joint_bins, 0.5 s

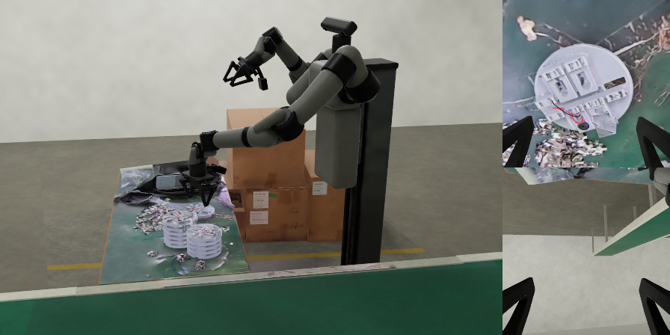R joints 50 69 126 -141 5 -67 -68, 280 -267 422, 80 -2 -60, 5 100 3, 89. L joints -48 1 -66 -65 -45 -15 -74, 452 -102 59, 1 0 -100, -34 94 0, 89. Camera 920 1698 850, -32 -88 -34, -94 35 0

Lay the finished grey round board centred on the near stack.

128 128 128 128 128 128 128 253 130 126 128 133 125 126 131 252
